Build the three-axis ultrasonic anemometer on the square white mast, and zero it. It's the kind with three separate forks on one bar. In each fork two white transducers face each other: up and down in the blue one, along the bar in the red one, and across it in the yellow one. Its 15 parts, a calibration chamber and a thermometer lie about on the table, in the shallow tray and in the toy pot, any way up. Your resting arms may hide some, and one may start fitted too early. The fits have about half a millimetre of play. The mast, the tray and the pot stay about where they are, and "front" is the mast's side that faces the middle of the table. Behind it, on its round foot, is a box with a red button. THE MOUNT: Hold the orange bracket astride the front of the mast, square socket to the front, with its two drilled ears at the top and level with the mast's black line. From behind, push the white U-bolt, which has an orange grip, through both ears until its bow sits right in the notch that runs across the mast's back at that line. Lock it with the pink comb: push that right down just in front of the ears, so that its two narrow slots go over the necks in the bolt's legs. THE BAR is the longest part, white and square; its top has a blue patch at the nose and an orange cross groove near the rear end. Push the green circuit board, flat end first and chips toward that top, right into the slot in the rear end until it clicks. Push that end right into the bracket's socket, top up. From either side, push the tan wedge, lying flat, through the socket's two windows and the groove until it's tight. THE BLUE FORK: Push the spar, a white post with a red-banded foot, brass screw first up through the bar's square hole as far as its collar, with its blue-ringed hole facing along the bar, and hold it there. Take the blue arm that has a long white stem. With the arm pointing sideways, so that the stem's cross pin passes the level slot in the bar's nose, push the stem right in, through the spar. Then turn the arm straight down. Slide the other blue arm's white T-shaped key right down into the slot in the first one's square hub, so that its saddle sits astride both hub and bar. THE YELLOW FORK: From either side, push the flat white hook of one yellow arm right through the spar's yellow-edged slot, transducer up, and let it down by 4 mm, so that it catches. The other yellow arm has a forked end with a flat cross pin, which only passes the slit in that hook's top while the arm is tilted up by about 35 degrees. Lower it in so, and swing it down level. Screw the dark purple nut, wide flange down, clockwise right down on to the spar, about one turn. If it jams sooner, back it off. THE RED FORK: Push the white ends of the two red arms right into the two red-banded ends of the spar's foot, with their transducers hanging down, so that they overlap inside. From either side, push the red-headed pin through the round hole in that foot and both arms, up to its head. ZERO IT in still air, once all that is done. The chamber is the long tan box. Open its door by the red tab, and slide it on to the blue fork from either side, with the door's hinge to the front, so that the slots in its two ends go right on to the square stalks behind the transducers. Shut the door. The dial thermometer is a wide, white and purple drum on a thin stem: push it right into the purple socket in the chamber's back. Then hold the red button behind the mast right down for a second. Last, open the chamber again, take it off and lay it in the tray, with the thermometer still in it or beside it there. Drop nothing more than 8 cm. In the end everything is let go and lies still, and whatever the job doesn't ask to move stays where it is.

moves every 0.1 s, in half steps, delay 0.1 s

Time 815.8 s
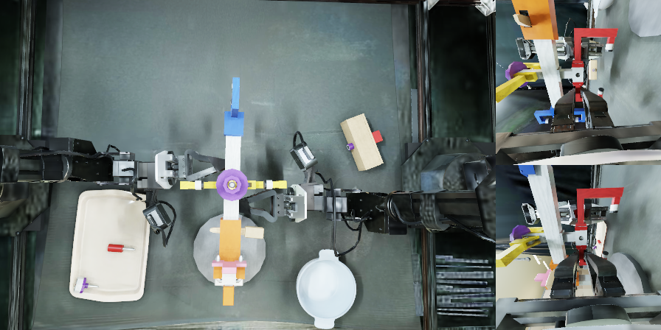C585 R501641244400499503499600499009 L502641263600500498500600499009

R496498508 L502494492
R496502508 L499496490
R496500508 L500498492
R496502508 L500496494
R496500508 L500496492
R496502508 L499496490
R498502508 L500496492
R496500508 L500496492
R496500508 L500496492
R496502508 L500494492
R497500510 L500496492
R496502508 L500496494
R496502506 L500496496
R498502504 L500496498
R496502504 L500496498500502500520
R496500504 L500496498500502500520
R496502504 L500496500500500500515
R496502504 L500496506
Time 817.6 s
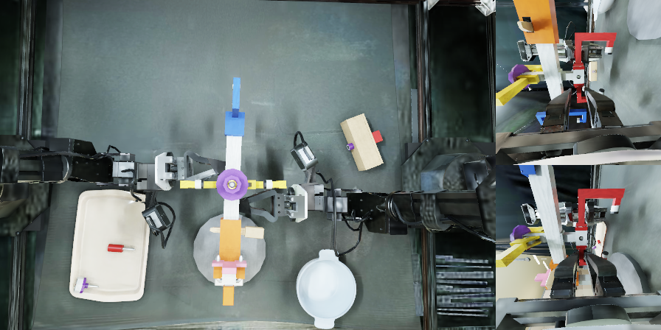C585 R501641244400499504499600499009 L502641261600500496500600500026

R496500504 L500496508
R496500504 L501496510
R496500504 L501498510
R494500504 L501498510
R496500504 L498498508
R496500504 L500500506
R496500504 L500500506
R496500504 L500500506
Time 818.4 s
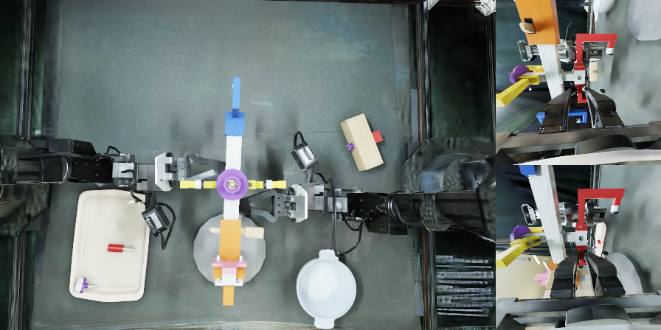C585 R501641244400499504499600499009 L502640261600499496501600500027

R496500504 L500500506
R496500504 L498500506
R496500504 L500500506
R496500504 L500500506
R496500504 L500500506
R496500504 L498500506
R496500504 L500500506
R496500504 L500502506
R496502504 L500502506
R496500504 L500498506
R496500502 L498502506
R496500504 L480500507
R496500504 L460500508
R496500502 L448496497492496500508
R496502504 L443490489486492501508
R496502504 L454484469474488504505
